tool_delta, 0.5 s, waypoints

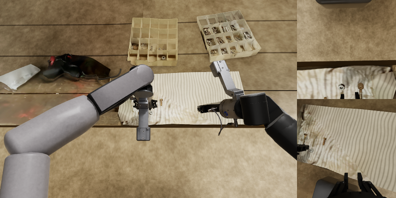R 181 747 347, -28 87 40, 95 20 24, 20. L -26 826 382, 2 99 15, -100 2 1, 23. Camera 858, -2 89 46, 100 2 0

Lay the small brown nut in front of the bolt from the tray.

R500500500500500500499 L463680502495490486499
